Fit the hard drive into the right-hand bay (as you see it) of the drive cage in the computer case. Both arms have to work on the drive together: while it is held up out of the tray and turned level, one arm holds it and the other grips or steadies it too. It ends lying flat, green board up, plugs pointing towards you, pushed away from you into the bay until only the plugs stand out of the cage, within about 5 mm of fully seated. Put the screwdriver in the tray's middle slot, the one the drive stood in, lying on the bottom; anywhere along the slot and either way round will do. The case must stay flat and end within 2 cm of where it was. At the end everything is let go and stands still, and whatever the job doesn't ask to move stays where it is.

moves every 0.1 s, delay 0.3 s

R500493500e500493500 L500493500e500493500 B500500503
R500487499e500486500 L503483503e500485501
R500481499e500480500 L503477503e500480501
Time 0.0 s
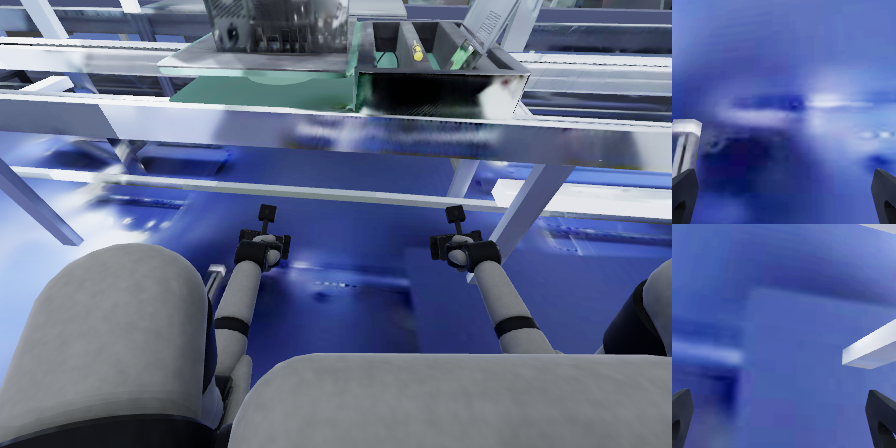C546 R587657384514568572598480500089e575601268 L451656385491567573598518496089e457602268

R500479500e500478500 L502475502e500478501
R500479500e500478500 L502475502e500478501
R500479500e500478500 L502476502e500478501
R500479499e500478500 L502475503e500478501
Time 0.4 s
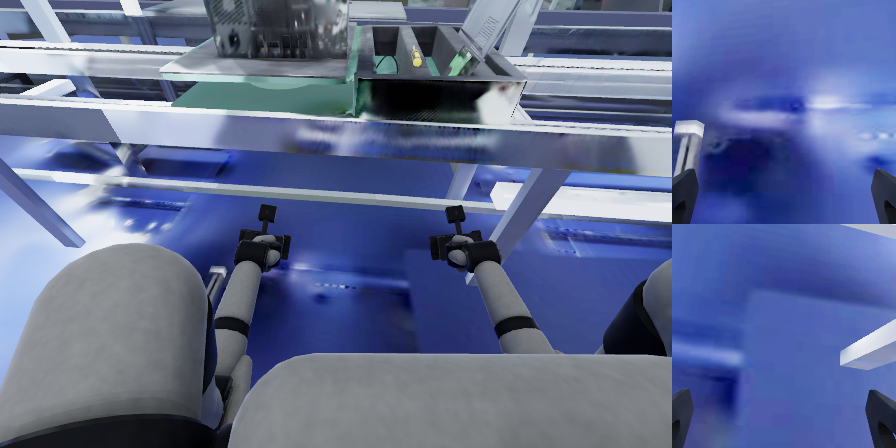C546 R587656382513568572598480500089e575601267 L451656383490567573598518496089e458602266

R499478500e500478500 L502475503e500478501
R500479500e500478500 L502476502e500478501
R500479499e500478500 L502476502e500478501
R500478499e500478499 L502475502e500478501
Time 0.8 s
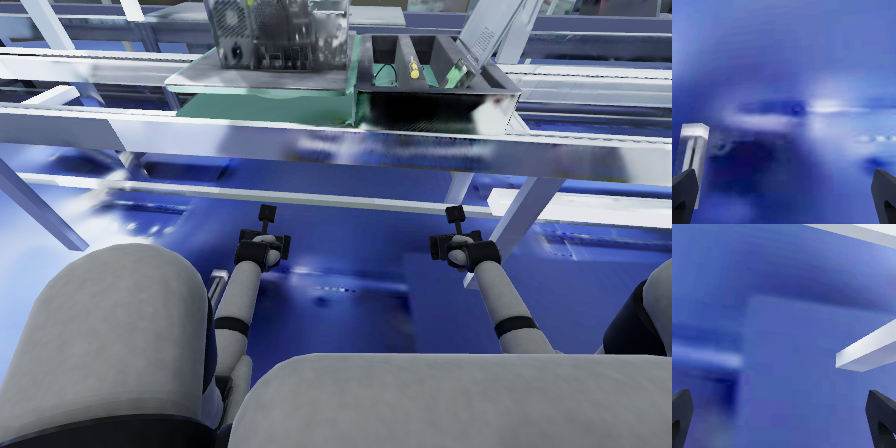C546 R584656384513568572598480501089e573601268 L448656384490567573598518496089e456601267

R500479500e500478500 L502475503e500478501
R500480499e500478500 L502475503e500478501
R500479500e500478500 L502476502e500478501
R500478500e500478500 L502476502e500478501
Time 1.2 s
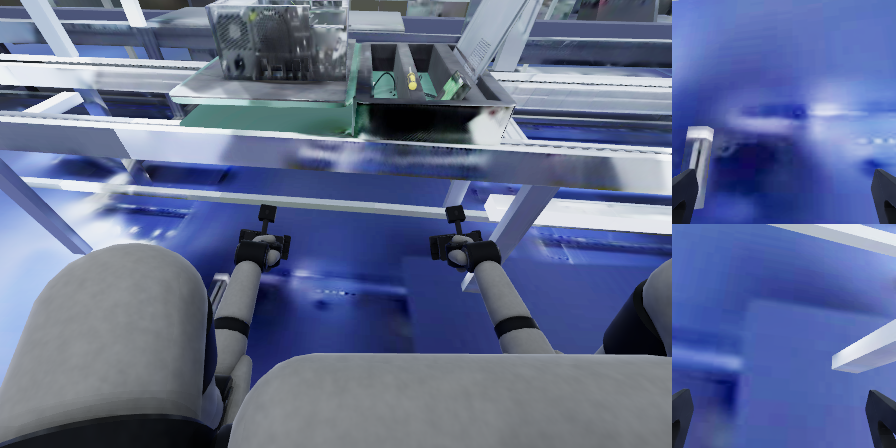C546 R585655384513568572598480500089e574600268 L449655385491567573598518496089e457601268

R500478500e500478500 L502476502e500478501
R500479499e500478500 L501476502e500478501
R500479499e500478500 L501477501e500478501
R500479499e500478500 L500477501e500478500
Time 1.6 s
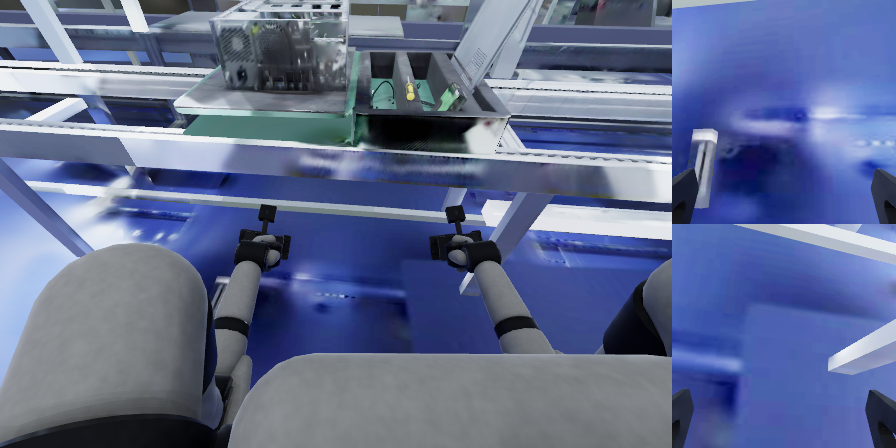C546 R588658386513568572598480501089e578603270 L452657385490567573598518497089e460603268

R500479500e500478500 L500477500e500478500
R500479500e500478500 L501477501e500478500
R500478500e500478500 L501477501e500478500
R500479499e500478500 L500477501e500478500
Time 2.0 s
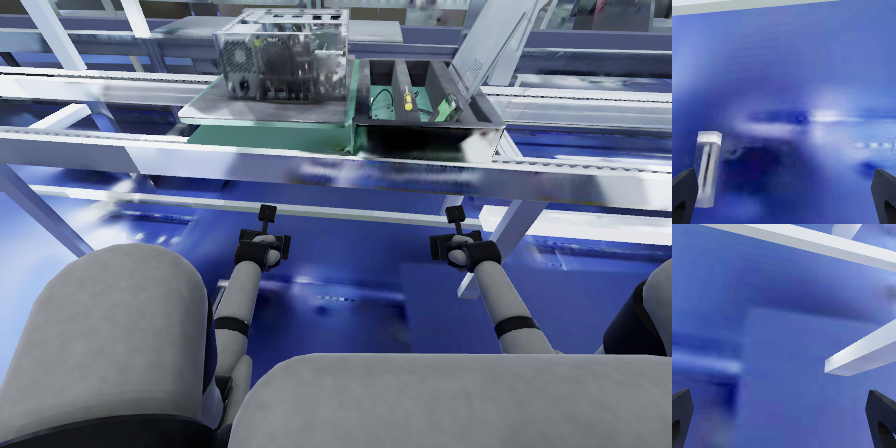C546 R583657385513568572598480501089e572602269 L447656385490567573598518497089e455602268

R500479499e500478500 L500478500e500478500
R500479500e500478500 L501478500e500478500
R500478500e500478500 L500478501e500478500
R500478500e500478500 L500478501e500478500
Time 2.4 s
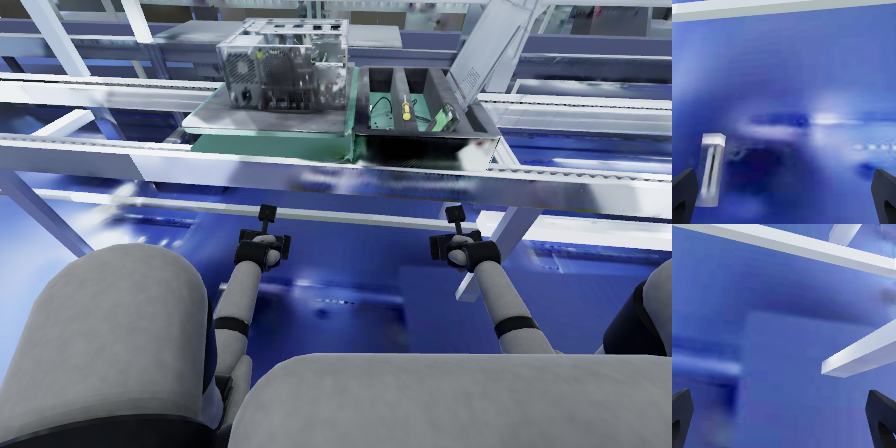C547 R587660378514568572598480500089e575605262 L451659379491567573598518496089e458605263

R500479500e500478500 L501477501e500478500
R500479500e500478500 L500477500e500478500
R500478500e500478500 L500477501e500478500
R500478500e500478500 L500478500e500478500
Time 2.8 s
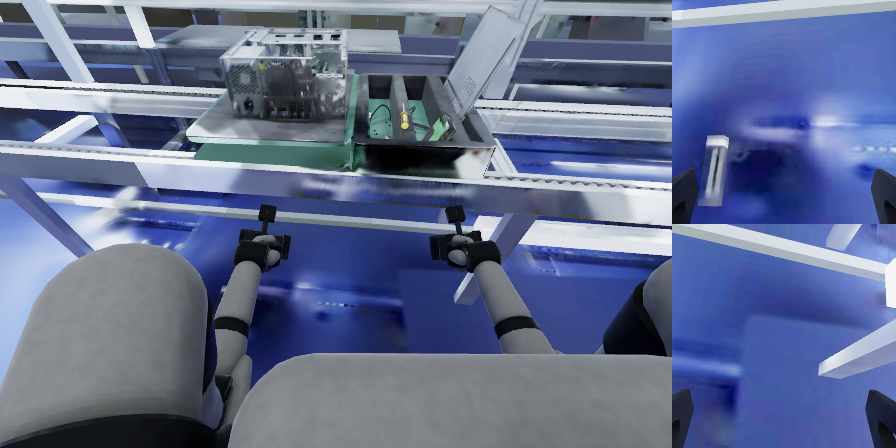C546 R586657383514568572598480500089e574602267 L450657384491567573598518496089e457603267

R500478500e500478500 L501478500e500478500
R500478500e500478500 L501478500e500478500
R500478500e500478500 L500477501e500478501
R500478500e500478500 L500477501e500478501
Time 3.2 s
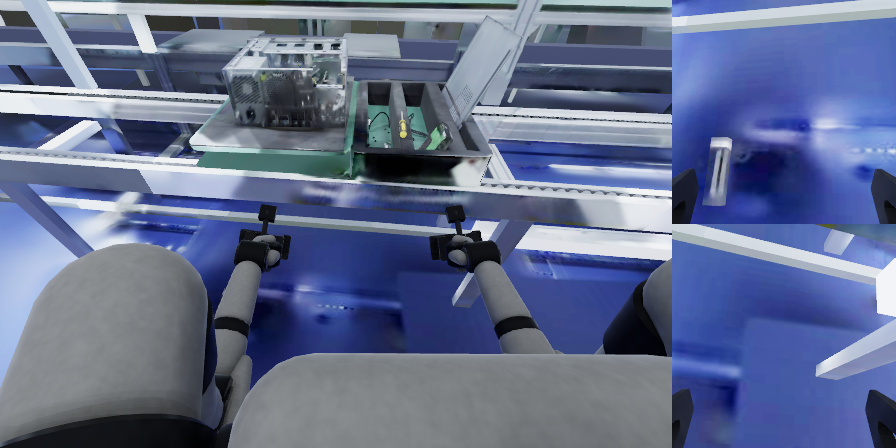C546 R585655384513568572598480500089e574600268 L449655384490567573598518496089e457601267

R500478500e500478500 L500477501e500478500
R500478500e500478500 L501478501e500478500
R500478500e500478500 L501478500e500478500
R500479500e500478500 L500477500e500478500
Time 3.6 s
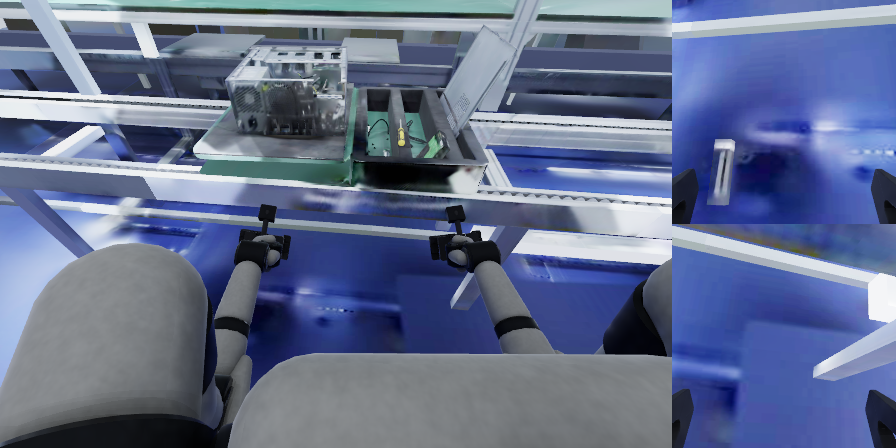C546 R586658382513568572598480501089e575603266 L450658382490567573598518497089e457603265

R500479500e500478500 L500477501e500478500
R500478500e500478500 L501478501e500478500
R500478500e500478500 L501478500e500478500
R500478500e500478500 L500477500e500478500
